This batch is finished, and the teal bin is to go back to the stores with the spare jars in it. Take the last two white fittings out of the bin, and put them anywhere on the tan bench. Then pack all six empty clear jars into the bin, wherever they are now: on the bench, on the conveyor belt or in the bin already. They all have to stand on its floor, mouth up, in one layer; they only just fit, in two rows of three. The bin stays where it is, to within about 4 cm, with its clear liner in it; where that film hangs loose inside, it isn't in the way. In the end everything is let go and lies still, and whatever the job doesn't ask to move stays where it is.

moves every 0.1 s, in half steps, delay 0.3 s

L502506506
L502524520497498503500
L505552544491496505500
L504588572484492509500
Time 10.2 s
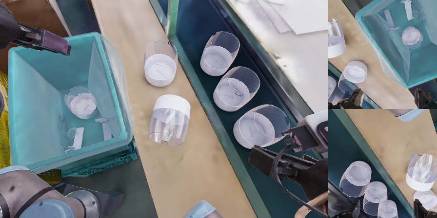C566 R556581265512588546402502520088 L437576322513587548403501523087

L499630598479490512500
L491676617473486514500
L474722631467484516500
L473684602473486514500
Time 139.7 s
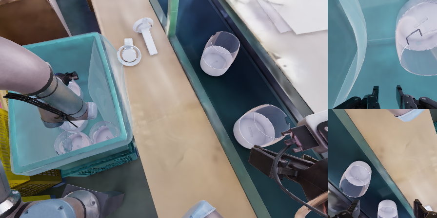C566 R556581265512588546402502520088 L385694387496565576401508489032

L599394504493528498500
L603390503493528498500
L607386504491530498500
L618374505491532498500
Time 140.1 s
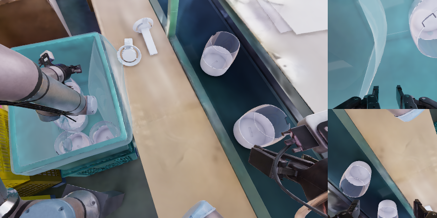C566 R556581265512588546402502520088 L397679388506567574400508500032

L626364505492534500500
L599392504494528500500
L604388505494528500500
L606384505494530500500
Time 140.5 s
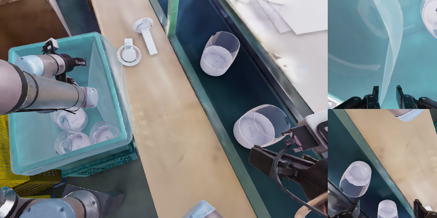C566 R556581265512588546402502520088 L410666388515570570401509512032

L585408504494524500500
L561434503496516501500
L538460501498510501500
L521480502
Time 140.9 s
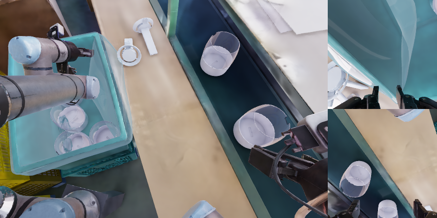C566 R556581265512588546402502520088 L422652389524572565403510524032

L511490501
L507494502
L504498501
hold
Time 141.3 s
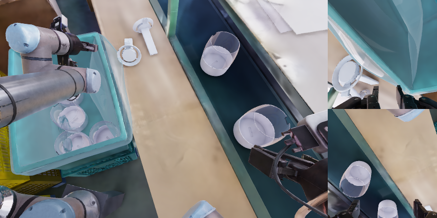C566 R556581265512588546402502520088 L428646389527573563405510529032

hold
hold
hold
hold
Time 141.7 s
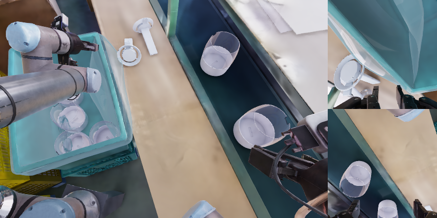C566 R556581265512588546402502520088 L429645389527573563405510530032

hold
L498504499
L498504499
hold
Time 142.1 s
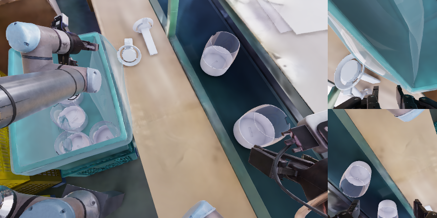C566 R556581265512588546402502520088 L429645389527573563405510530032

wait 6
L522496510500504500500
L580492531500518500500
L667484559501538498500
L776476582503562497500
L747478569501556498500
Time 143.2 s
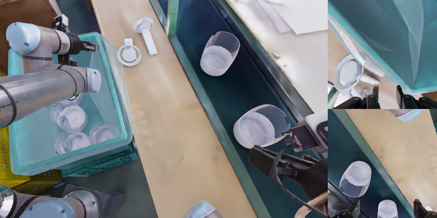C566 R556581265512588546402502520088 L429646389527573563405510530032

L827472565503572497500
L752478541503554497500
L835472527503570497500
L760478514503554497500
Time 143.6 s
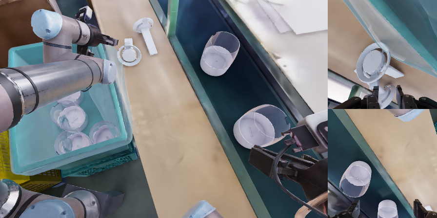C566 R556581265512588546402502520088 L453644398540572556413511547032

L845474491505572494500
L768480484503556497500
L701484483503542497500
L760480457503554495500
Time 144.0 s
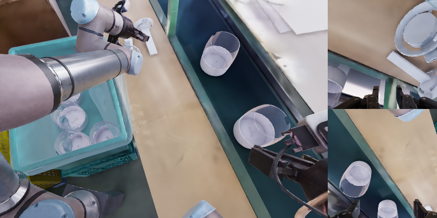C566 R556581265512588546402502520088 L488641402554571545428511568032

L701484462503542497500
L779478429503558495500
L720482440503546495500
L758478412502554493500
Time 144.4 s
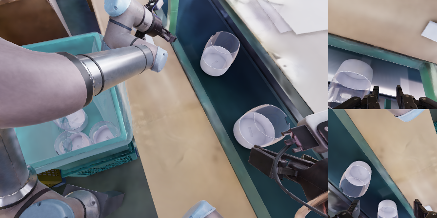C566 R556581265512588546402502520088 L518639400563570533445511583032

L694484429503542495500
L701484416503544495500
L665486425503536495500
L623490443501526498500
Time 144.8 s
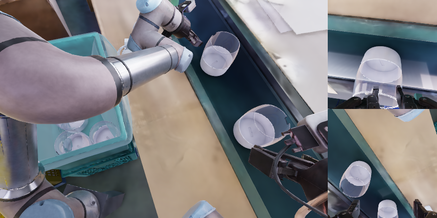C566 R556581265512588546402502520088 L544637394570569521461511591032

L581492462501516498500
L546496478501510498500
L523498487
L512498492
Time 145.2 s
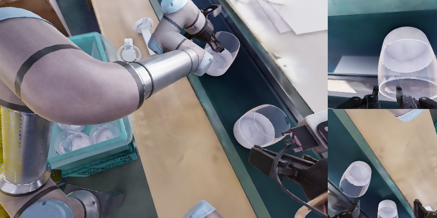C566 R556581265512588546402502520088 L567635384574567509478511597032

L507498496
L506498498
hold
hold
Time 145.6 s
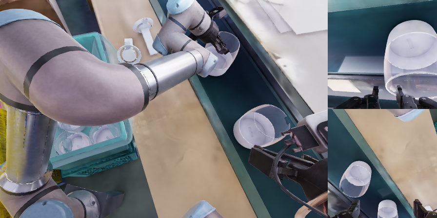C566 R556581265512588546402502520088 L571635382574566507481511598032

hold
hold
hold
L522522504
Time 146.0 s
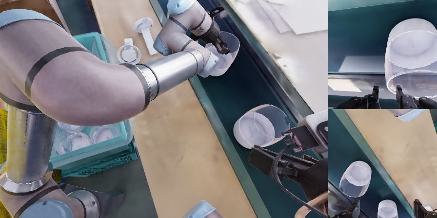C566 R556581265512588546402502520088 L572634382575566507482511598032

L565564508501500502500
L588586508
L579576506
L556556505
L532532501
L515518502
L508508500
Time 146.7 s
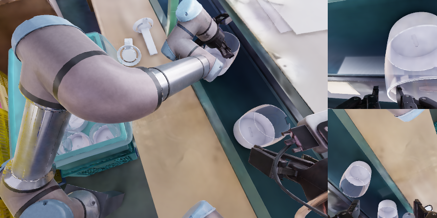C566 R556581265512588546402502520088 L580642383574566507482510598032

L504504499
hold
hold
hold
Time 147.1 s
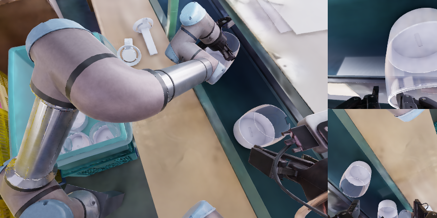C566 R556581265512588546402502520088 L583645383574567507482510598032

hold
L498500501500500500468
L498498501500500500468
L498498501500500500468
hold
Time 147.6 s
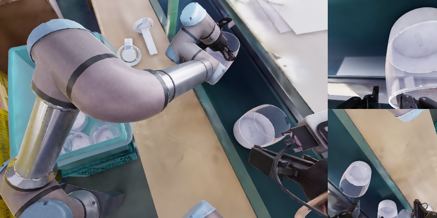C566 R556581265512588546402502520088 L583645383574567507481510598032

L498498501500500500482
L498498501500500500492
L498498501500500500492
L498498501500500500491
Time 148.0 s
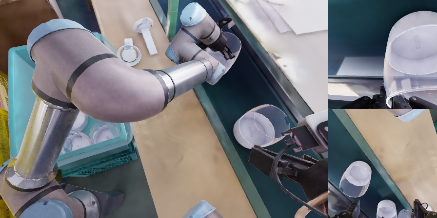C566 R556581265512588546402502520088 L583645383574567507481510598009

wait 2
L493494498
L486492494
L476488490
L469484488
L463482488
L468482489
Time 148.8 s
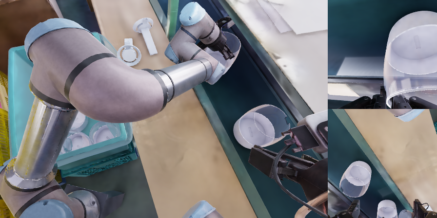C566 R556581265512588546402502520088 L582645382574567507481510598009

L465482487
L465480487
L463478486
L461478486
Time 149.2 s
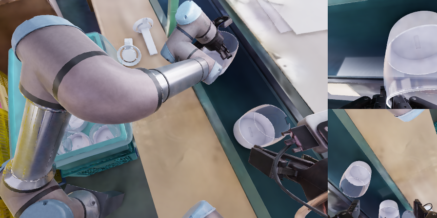C566 R556581265512588546402502520088 L578643381574567507481510598009

L459478487502498499492
L466480489
L441462484503496497492
L417446480505494494492
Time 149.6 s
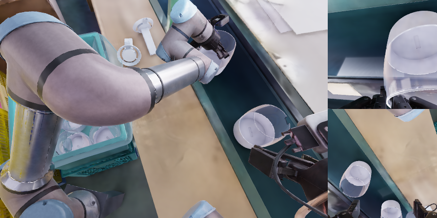C566 R556581265512588546402502520088 L573641379574567507481510598009

L396424478508492491492
L381408478509490489492
L374396481513488486492
L370390484514488485492
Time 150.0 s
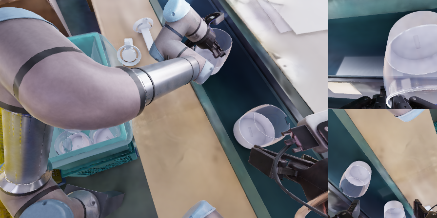C566 R556581265512588546402502520088 L566636378575566509480509598009

L400414487511490488492
L433442492508492491492
L463468494505496494492
L482484497
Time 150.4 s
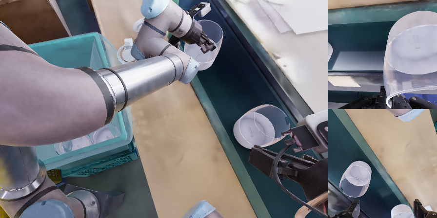C566 R556581265512588546402502520088 L552624375577561515476506597009

L491492498
L498496501
hold
hold
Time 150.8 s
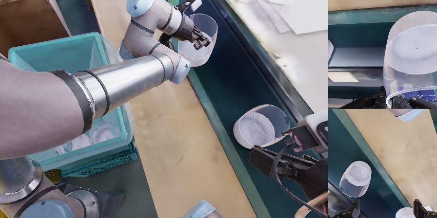C566 R556581265512588546402502520088 L545619375579559519474504596009

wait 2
L454490520501492504492
L327462563506468513492
L150426594509438524492
L170432584509442524492
L236448558508454519492
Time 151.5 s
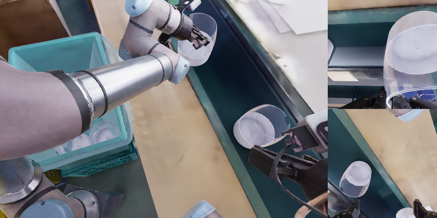C566 R556581265512588546402502520088 L543618375579559520473504596009

L141438534508440527492
L220454517504454522492
L276464509503462518492
L183456478503446524492
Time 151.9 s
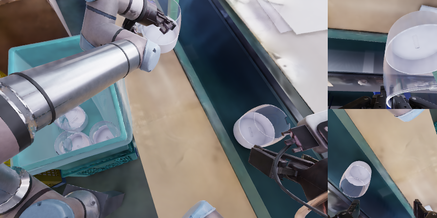C566 R556581265512588546402502520088 L508610386567564538452497588008

L251468475502458520492
L299476475503466516492
L251472448502458520492
L263476438500460521492
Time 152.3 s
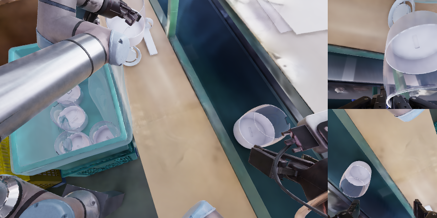C566 R556581265512588546402502520088 L475605387552568551437491577008

L305482446501466516492
L365488458500476513492
L424496474500486506492
L463500486499494504492
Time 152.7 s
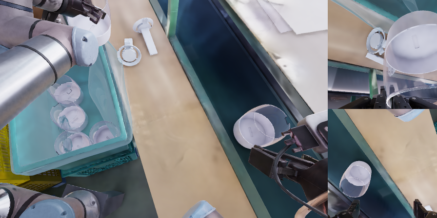C566 R556581265512588546402502520088 L446601383537571560426485565008

L481502493
L490502495
L495502497
hold
